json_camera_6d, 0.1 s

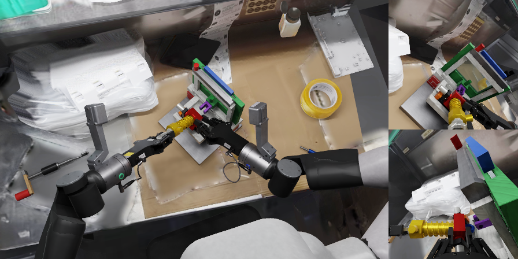R 20 -21 1026, -76 -52 39, 61 -38 69, 20. L -73 16 970, 62 -43 65, 72 0 -69, 32. Camera 1099, 0 -30 -95
{"right": {"position": [0.020, -0.021, 1.026], "rotation": [0.209, -0.768, -0.605, 0.614, -0.379, 0.692], "gripper": 0.020}, "left": {"position": [-0.073, 0.016, 0.970], "rotation": [-0.298, -0.902, -0.311, 0.724, -0.001, -0.690], "gripper": 0.032}}

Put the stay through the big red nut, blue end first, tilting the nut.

{"right": {"position": [0.021, -0.021, 1.026], "rotation": [0.208, -0.769, -0.605, 0.615, -0.378, 0.692], "gripper": 0.000}, "left": {"position": [-0.070, 0.014, 0.975], "rotation": [-0.298, -0.902, -0.311, 0.723, -0.001, -0.691], "gripper": 0.000}}
